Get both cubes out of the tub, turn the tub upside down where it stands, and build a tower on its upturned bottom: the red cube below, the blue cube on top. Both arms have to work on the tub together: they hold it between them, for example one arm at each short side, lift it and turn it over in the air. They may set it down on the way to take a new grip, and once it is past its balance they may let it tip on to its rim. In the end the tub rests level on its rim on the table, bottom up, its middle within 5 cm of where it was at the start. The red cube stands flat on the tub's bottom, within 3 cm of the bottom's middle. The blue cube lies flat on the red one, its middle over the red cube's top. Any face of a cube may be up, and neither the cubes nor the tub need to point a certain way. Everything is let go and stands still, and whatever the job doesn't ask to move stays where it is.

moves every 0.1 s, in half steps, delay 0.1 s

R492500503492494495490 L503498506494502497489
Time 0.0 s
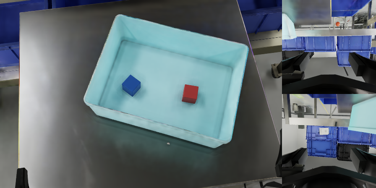C567 R583657297501510600400504500086 L429658277490516598400499490086

R481500508485488489490 L505496511489502493489
R466494515475480484494 L514492521481506488495
R456476520474474480500 L519486530477510488500
R447456527476470478500 L529486535473512485500
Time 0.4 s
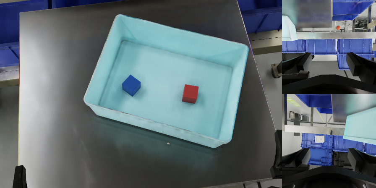C567 R580662298494523597401508493076 L430658279492524597400500492075

R445452531478470478500 L533486537471512485500
R441456533478468480500 L539488540471512485500
R439458534478468480500 L542488542471512485500
R436462536478468478500 L548486543471510485500
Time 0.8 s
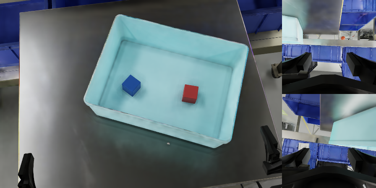C567 R571660301482541589405516473075 L435656285501539592400506498075

R436464538478468480500 L550484543471510487500
R434468538478468480500 L556482545471508491500
R432470538476466482500 L560480546470506493500
R432474538476466482500 L562478546470504495500
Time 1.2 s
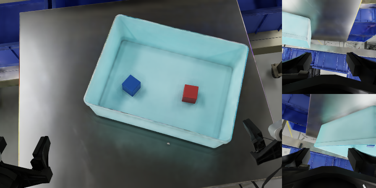C567 R561658306473558577414521454075 L444653292510553584401515503075

R434476536478464480500 L560476546472502497500
R435480534478466480500 L562478544474500498500
R437484532478466480500 L562480542474498500500
R439488531478466482500 L561482540476494500500
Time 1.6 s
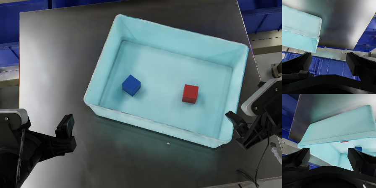C567 R551660312469574560427522435075 L456651301514566574402519501075

R443490527480466482500 L557482537478492502500
R456484516487474491500 L534488521486492503500
R463484513489478493500 L527492517487492505500
R465484509488480495500 L523492514489492505500
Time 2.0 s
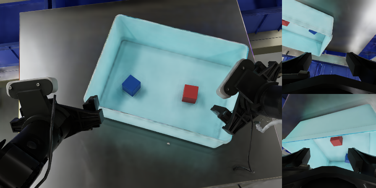C567 R544663317469584545441520422075 L467649308513574566402521496075

R465482509488480495500 L521490516489492505500
R469480505490482495500 L515488511493494505500
R476476502494486497500 L507488507495496506500
R480474500496488500500 L504488504497496506500
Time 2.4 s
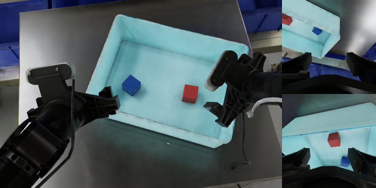C567 R540665320470588537448517416075 L473650312512577562403521492075

R482472500498490502500 L498486502497496506500
R484472499498490502500 L496484500499498506500
R484470497498492504500 L496484498499498508500
R484468497498492504500 L496484498499498506500
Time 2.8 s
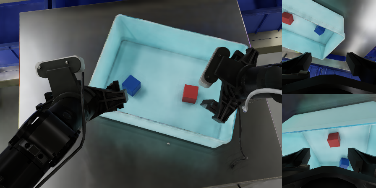C567 R539667322471589534452517414075 L476650314511578561403521491075

R484468497498494504500 L494482497499498506500
R487466493500494504500 L486482495501498506500
R489466491500496504500 L485480491501498506500
R491464489500496504500 L483482488501498506500
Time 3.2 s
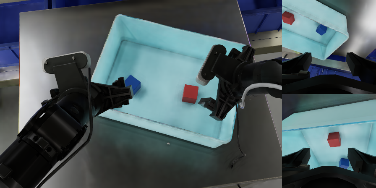C567 R538667323471590532453516413075 L478651316511579560403521491075

R491464489500496504500 L481480488501498506500
R493464487502496504500 L479480488501498506500
R493464487502496504500 L479480488501498506500
R493468489 L483482488
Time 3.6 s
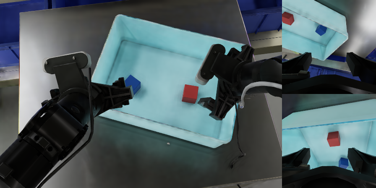C567 R537667323470590531454515413075 L477651315510580560402519490075

R495474491 L489482493
R496484496 L494486495
R498492498 L498494498
hold
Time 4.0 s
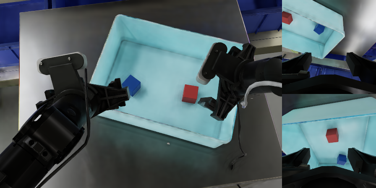C567 R537663322469590532454515412075 L476648314508579560402518490075

hold
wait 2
R494506501496494498500 L511516511492492499500
R486512501490486495500 L522532522484484501500
R482524504487482493500 L537548538480478502500
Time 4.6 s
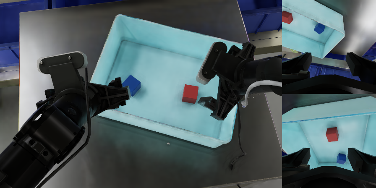C567 R536662322468590531456515411075 L476648315508580560402518488075

R479540506483480490500 L544560544478478504500
R482540504483482490500 L541554540480480504500
R482538504483482490500 L537556540482480504500
R484536505483480490500 L535558539482480504500
